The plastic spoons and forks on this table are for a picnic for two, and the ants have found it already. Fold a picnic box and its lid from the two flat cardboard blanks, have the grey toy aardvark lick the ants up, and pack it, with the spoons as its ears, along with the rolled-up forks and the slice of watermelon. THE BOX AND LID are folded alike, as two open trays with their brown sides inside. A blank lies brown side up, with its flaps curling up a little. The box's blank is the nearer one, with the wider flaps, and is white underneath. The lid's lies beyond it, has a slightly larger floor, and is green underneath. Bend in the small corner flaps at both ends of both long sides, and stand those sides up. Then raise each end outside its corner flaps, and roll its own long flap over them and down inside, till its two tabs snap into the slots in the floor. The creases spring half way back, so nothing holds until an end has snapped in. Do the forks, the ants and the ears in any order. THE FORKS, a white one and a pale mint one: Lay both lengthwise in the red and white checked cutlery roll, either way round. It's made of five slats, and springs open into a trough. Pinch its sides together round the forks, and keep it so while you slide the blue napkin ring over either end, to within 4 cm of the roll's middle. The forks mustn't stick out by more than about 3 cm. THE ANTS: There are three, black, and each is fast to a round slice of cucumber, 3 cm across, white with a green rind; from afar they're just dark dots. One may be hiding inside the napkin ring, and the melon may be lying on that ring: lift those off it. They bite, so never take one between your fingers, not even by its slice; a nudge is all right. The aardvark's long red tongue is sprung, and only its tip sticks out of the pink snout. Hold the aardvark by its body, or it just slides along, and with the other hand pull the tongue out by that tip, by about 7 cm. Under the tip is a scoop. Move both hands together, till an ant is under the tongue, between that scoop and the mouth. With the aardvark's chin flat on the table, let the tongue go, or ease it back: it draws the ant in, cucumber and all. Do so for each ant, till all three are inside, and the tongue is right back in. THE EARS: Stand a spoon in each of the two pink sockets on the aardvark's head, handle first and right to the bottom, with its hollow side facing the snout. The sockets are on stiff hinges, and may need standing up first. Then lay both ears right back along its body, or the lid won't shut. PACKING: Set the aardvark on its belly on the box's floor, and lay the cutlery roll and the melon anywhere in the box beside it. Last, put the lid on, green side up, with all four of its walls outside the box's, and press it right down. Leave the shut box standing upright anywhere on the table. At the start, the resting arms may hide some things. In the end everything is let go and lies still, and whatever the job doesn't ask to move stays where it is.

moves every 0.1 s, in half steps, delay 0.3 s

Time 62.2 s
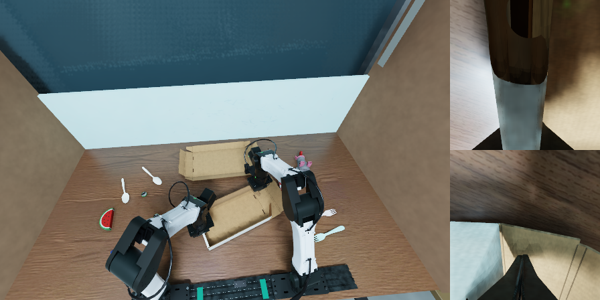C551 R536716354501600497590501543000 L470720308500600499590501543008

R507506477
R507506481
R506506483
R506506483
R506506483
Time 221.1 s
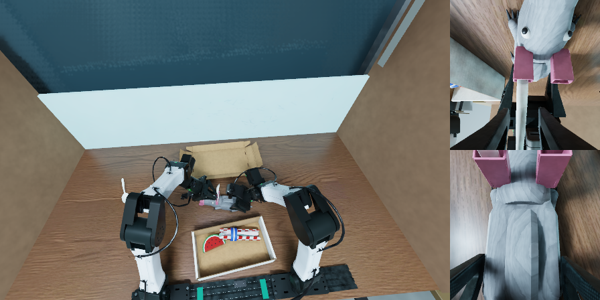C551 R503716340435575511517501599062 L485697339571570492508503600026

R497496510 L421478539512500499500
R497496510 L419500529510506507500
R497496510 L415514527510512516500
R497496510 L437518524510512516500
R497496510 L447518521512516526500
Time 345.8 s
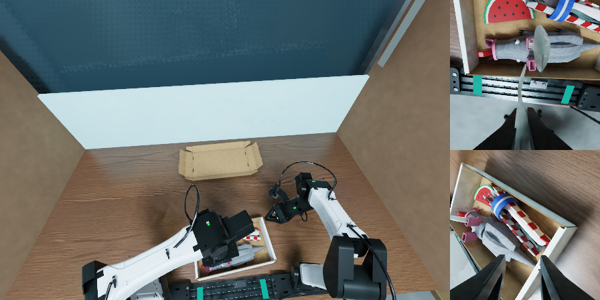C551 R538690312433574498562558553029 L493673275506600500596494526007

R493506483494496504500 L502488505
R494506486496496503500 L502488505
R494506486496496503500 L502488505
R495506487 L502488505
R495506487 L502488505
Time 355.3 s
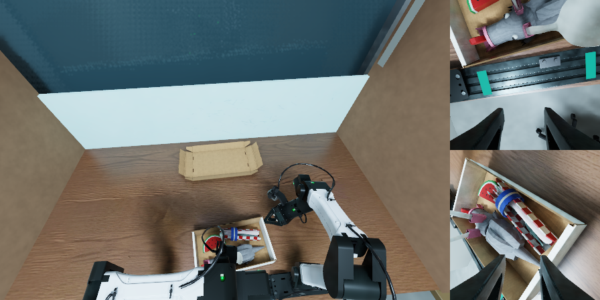C551 R536691309432573495560560553029 L495678257501599514599500489036

L462496519523556494500
L463496524523556494500
L466496528523556494500
L473498531522558495500
L475500537522558495500
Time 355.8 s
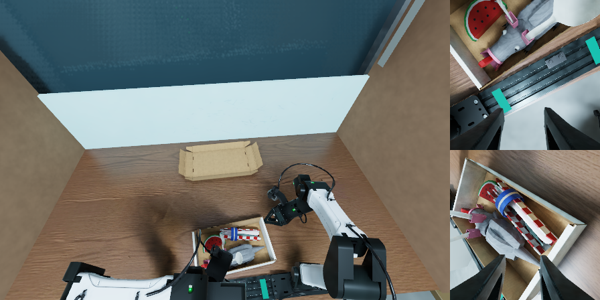C551 R536691309432573495560560553029 L488677258516596524589497455036

L480500537522558495500
L479502534521560495500
L484504528517564493500
L488506523514568494500
L497508519512570495500
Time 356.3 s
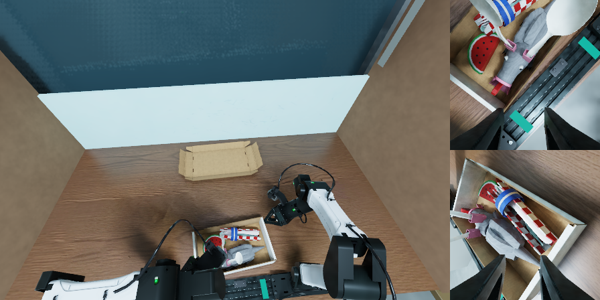C551 R536691309432573495560560553029 L484675265532590529573496432036

L505508512511574492500
L507508495507560495500
L512506488503552495500
L518504491501538494500
L516504499501530494500
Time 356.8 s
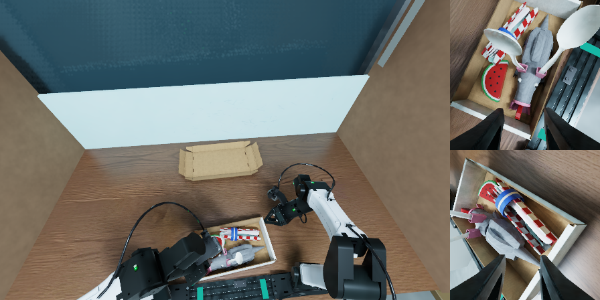C551 R536691309432573495560560553029 L482675275545585527552500414036

L516508499498526495500
L513508500497522496500
L513508500497520496500
L513506500498518495500
L511504496498516495500
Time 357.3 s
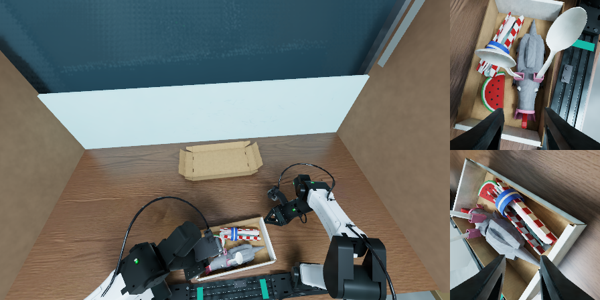C551 R536691309432573495560560553029 L484674277552583521536501407036

L509504491498512495500
L507504490497510496500
L505504489497508496500
L504504488496506498500
L503504490496506498500
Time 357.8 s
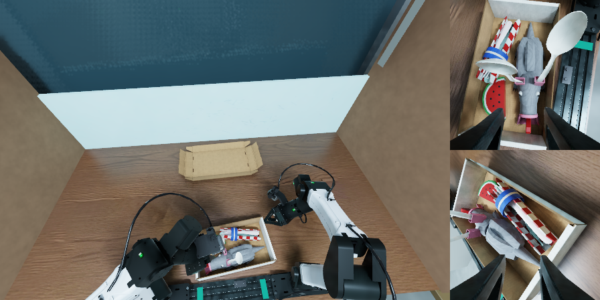C551 R536691309432573495560560553029 L485675278554582519531501405036

L503504490496506498500
L503504490496506498500
L503504490495504497500
L503504490495504497500
L502504492
L502504492
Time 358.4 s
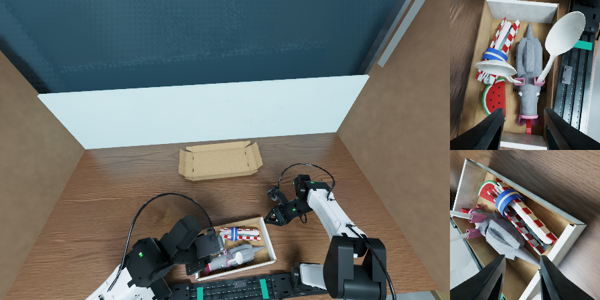C551 R536691309432573495560560553029 L485675278554582518530501405036

L502506492
L502504492
L502504492
L502504492
L502504492
L502504492
L501504494
L501506494
L500506496
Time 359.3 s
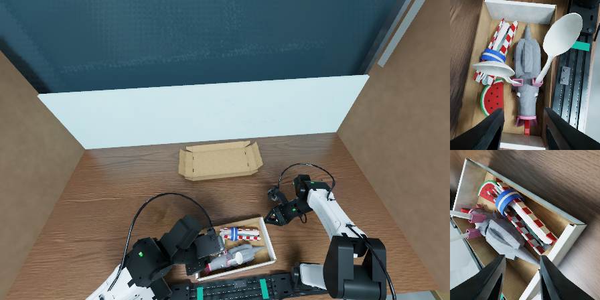C551 R536691309432573495560560553029 L486674278555582517529500404036

L499504497
hold
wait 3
R501500503 L519516503500502500516
R502502505 L538528508500504500516
R502502505 L557514515501502498508
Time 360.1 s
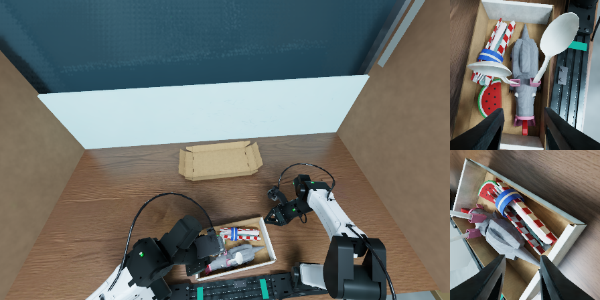C551 R536691309432573495560560553029 L486675277555582516529499404036

R500502504 L565494521503496499500
R500502504 L547482521504492497500
L554476527506490496500
L565474532507490495500
L577478534508492493500
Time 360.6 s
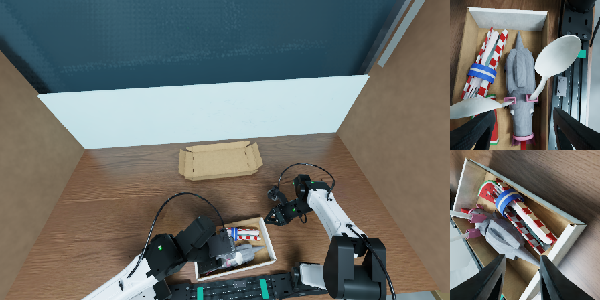C551 R536691309432573495560560553029 L495679279556582512524498403052

L576492535505492494500
L573504532504492496500
L573502532505492494500
L565518526504492497500
L554534522503492499500
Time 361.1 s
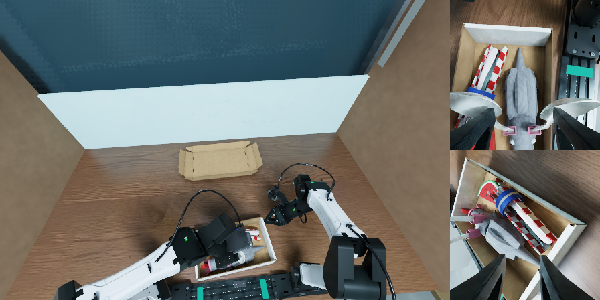C551 R536691309432573495560560553029 L508683283555583512524498403052

L536524518504492500500
L532532516504492502500
L537542516504494502500
L535560515501494503500
L528570512501494503500
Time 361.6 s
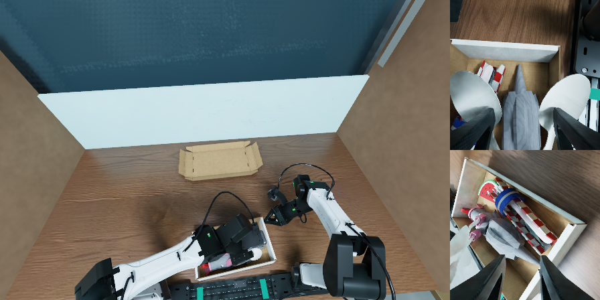C551 R536691309432573494560560553029 L519690286555583512525497403052

L520574510501494503500
L514576507501494503500
L504566504500494504500
L499556502500494504500
L498544504503494504500
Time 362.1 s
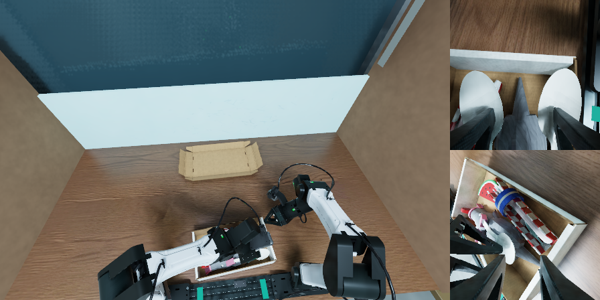C551 R536691309432573494560560553029 L526703288556582512525498403052

L498540504504494502500
L496538503501494503500
L492540498499494506500
L487536496498496508500
L485532495496496509500
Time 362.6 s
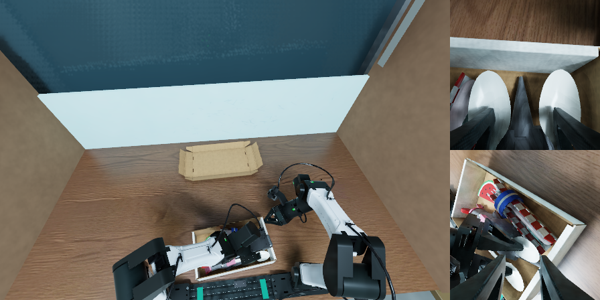C551 R536691310432573494560560553029 L528712289557581515526499403052

L488502496497496505500
L492472498498496504500
L497442501501496498500
L505436503504496496500
L505418507506494492500
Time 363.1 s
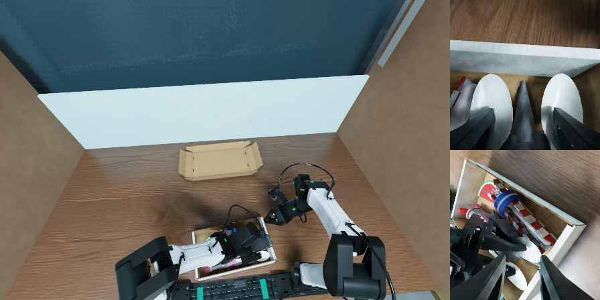C551 R536691310432573494560560553029 L528712289558580515526500403052

L501394512507492490500
L497376514509492487500
L505388518510492485500
L490398520508484488500
L471408519505474494500
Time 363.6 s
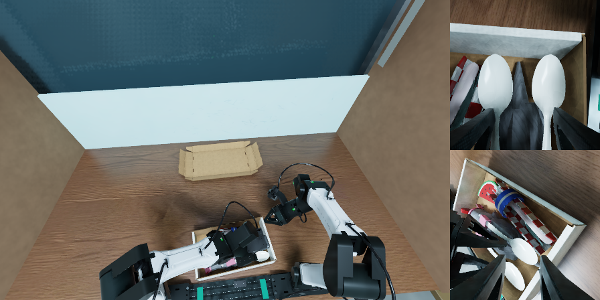C551 R536691310432573494560560553029 L522703286553584512526498403052

L459400520505466494500
L474406525509468491500
L464434531508466493500
L444464532504462500500
L425480530502460505500
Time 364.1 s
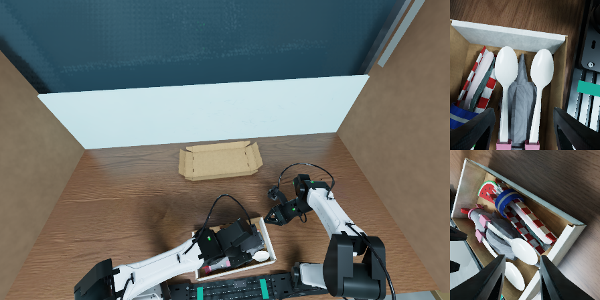C551 R536691310432573494560560553029 L515691285550585515533497406052

R500498496508508493500 L416488530500456504500
R500496491517516484500 L411496532499454506500
R501494480514520480500 L421496530500458504500
R505506471504524478500 L421494530502458505500
R509522473499530475500 L416494530500458504500
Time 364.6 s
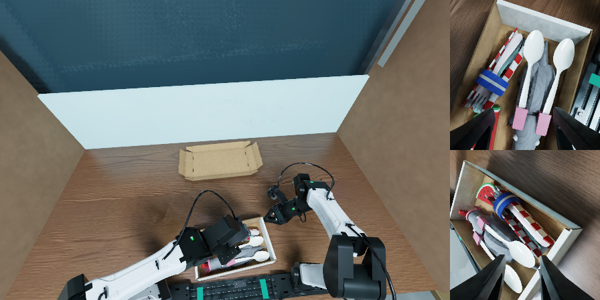C551 R536690311433574499561556556029 L502687288544587524552497415052

R512526475497530474500 L421496528500460504500
R514526476496532471500 L420494527500460504500
R517528479497534470500 L416496525499460506500
R519530480496534471500 L421496524499462506500
R521530484497536470500 L421496524499462506500
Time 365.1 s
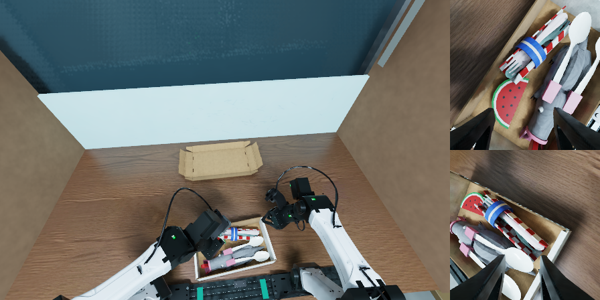C551 R534688309443580516573541555029 L486687292534589530571497430052

R524532487498538468500 L415498523499460506500
R526532488499536470500 L422498522499464506500
R530536488497538465500 L423488524500466504500
R533542487494538462500 L421480530503466504500
R534542490494538462500 L429474530504470502500
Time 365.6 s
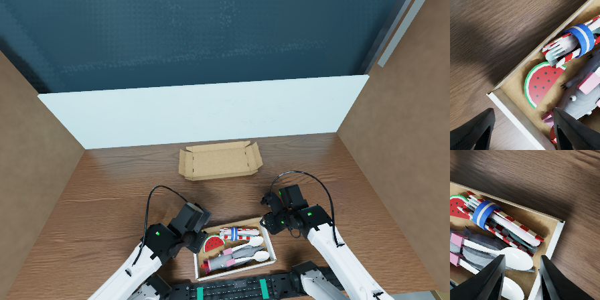C551 R533689307460588527585526545029 L469687297521592534588497452052

R538544492496538462500 L432478529503472504500
R538542492499538462500 L429484530498472504500
R538538492500536464500 L431486531496474503500
R539532497501530471500 L428488529496474503500
R538524499501524480500 L429484527496474503500
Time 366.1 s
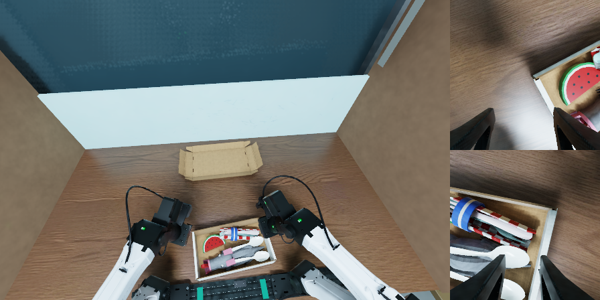C551 R533692305477593530593512535029 L454688300511594533596498474052

R534520499501516485500 L433480527499474502500
R529520495500510487500 L456476525504484502500
R528518494499508488500 L463478522504488502500
R526518493499506488500 L465476521505488503500
R526518493499506488500 L463478520505486503500
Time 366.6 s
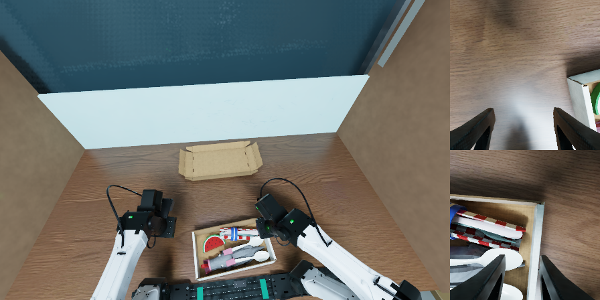C551 R534694305489594532597503524029 L439690304503597525600498496052

R526518493499506488500 L466478519505488503500
R524516492499506488500 L471478519505490503500
R524516492499506488500 L474476521505492503500
R523516494499506488500 L477476520505492503500
R525516495498506490500 L477476520505492503500
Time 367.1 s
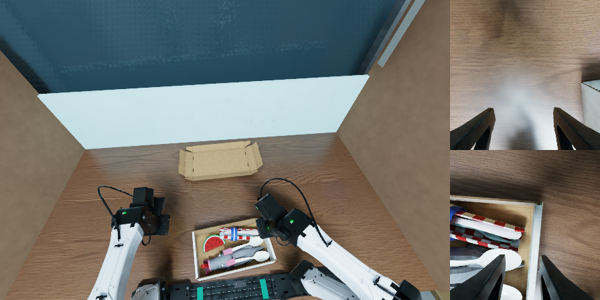C551 R534694305489594532597503524029 L433691304501597524600498504052

R525516495498506490500 L476478517505492503500
R523516494498506490500 L480478517505494503500
R523516494500506491500 L486476515507496504500
R523516494498506490500 L490476515507498504500
R523516494498506490500 L492476516507498504500
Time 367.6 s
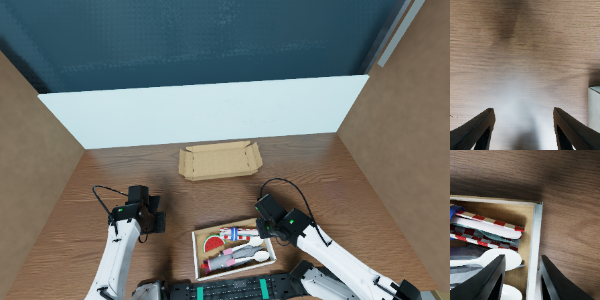C551 R534694305490594532597502524029 L430691305500597522600498509052

R525516495500506491500 L490476515507498504500
R525516495498506490500 L491476513507498504500
R523516494498506490500 L491476513507498504500
R523516494498506490500 L493476514507498504500
R525516495498506490500 L493476514507498504500
R523516494500506491500 L491476513507498504500
R523516494498506490500 L491476513507498504500
R523516494498506490500 L493476514507498504500
R523516494500506491500 L493476514507498504500
R525516495498506490500 L491476513507498504500
R525516495498506490500 L493476514507498504500
R523516494498506490500 L491476513507498504500
R523516494498506490500 L491476513507498504500
R523516494498506490500 L493476514507498504500
R523516494498506490500 L493476514507498504500
R523516494498506490500 L493476514507498504500
R523516494498506490500 L491476513507498504500
R523516494500506491500 L491476513507498504500
R522516495500506491500 L492482512505498503500
R517510497501504494500 L493486510
R513504497 L494486508
R513504497 L494486508
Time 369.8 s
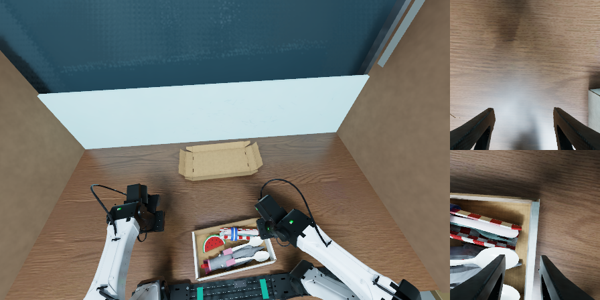C551 R536695305492594532597500523029 L429690306500597523600498510052

R512504499 L494486508
R510504498 L494486508
R510504498 L494486508
R512504499 L495488506
R510504498 L494494504
R510504498 L495496502
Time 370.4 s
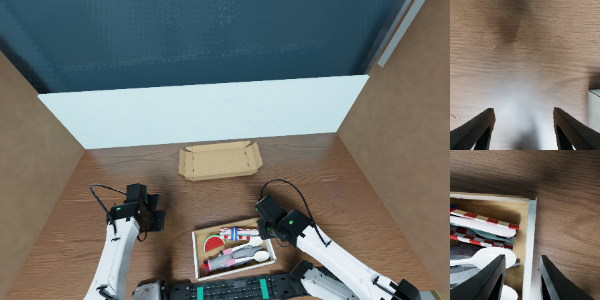C551 R536695305493594532597500522029 L429689307499597524600498510052

R510504498 L497498501
R510504498
R510504498
R510504498
R507502499
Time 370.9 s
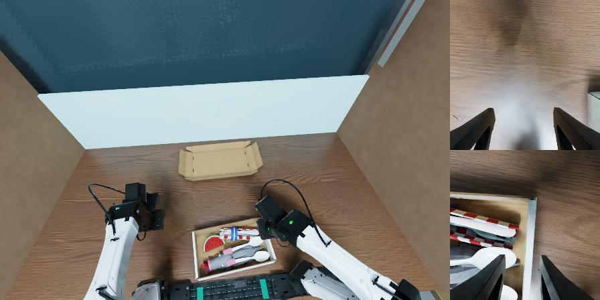C551 R536695305493594532597500522029 L428688307499597525599498510052

R504502500
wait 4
R503528508498504499500
R505556518496506498500
R506560519497506496500
R505566516496504496500
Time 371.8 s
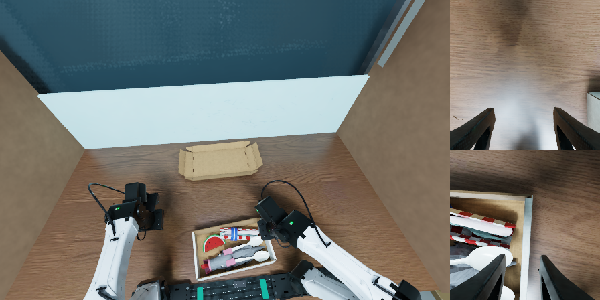C551 R537696304494594532598498522029 L428688307499597525599498510052

R500570518
R501558512
R504542500495498497500
R501518503498498499471
R499508502498496499471
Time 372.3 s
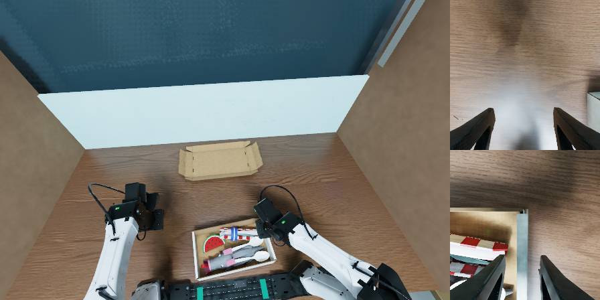C551 R537709308496594533599498517029 L428688307499597525599498510052

R499506502498496499491
R499506502498500499493
R499506502498500499493
R499506502498500499493
R499506502
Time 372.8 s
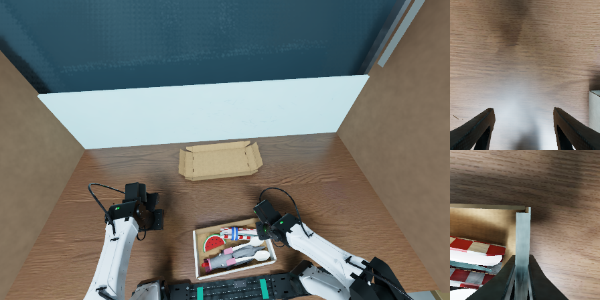C551 R538712308496595532598498518008 L428688307499597525599499510052

R499506502
R499506502
R499506502
R498468513505500498493
R496428522511500496493
R524436528511500496493
R549456536512500499493
R565480532509498500493
R567486527506492501493
R567490522504488502493
R557488524505484503493
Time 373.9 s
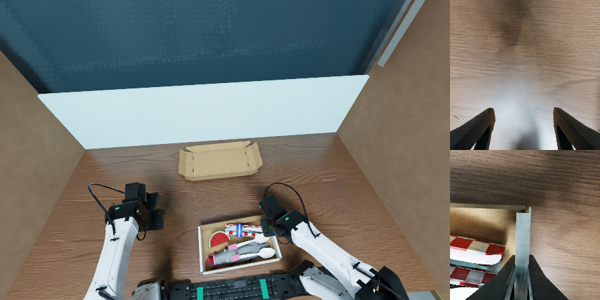C551 R545707310502595532599494514008 L428688307499597525599499510052

R554486531505482503493
R556484536505480503493
R557482542505480503493
R561478548508484502493
R565472553511490501493
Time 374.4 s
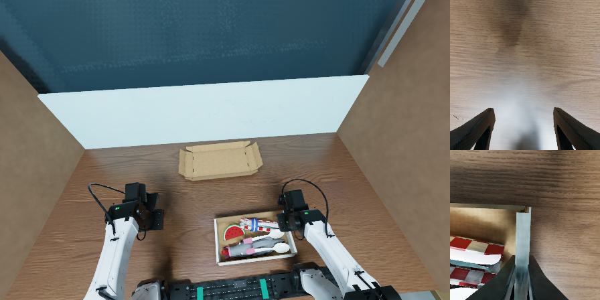C551 R563708314503595531599494510008 L428688307499597525599499510052

R564470552511494501493
R569470554511504501493
R573472561513512500493
R571472560513518500493
R573472561513522500493
